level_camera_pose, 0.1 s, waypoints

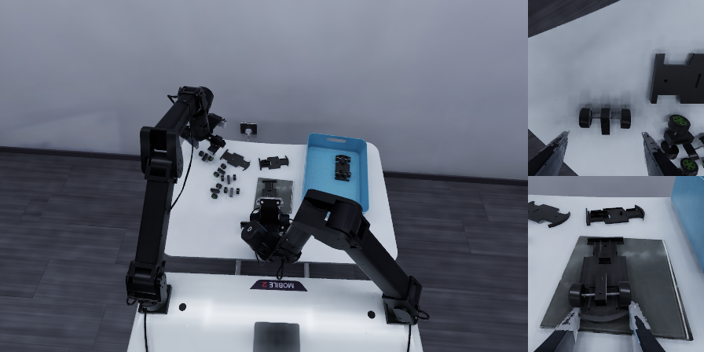R 28 924 468, 3 41 91, 100 -1 -2, 43. L -195 890 679, -1 100 -1, 87 0 -50, 62. Camera 938, 1 84 54, 100 -1 0
R507731367503541591600499498043 L451723420499600499587500450062

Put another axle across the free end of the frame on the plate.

R507731367504542591600500496036 L451724420499600499586500450060
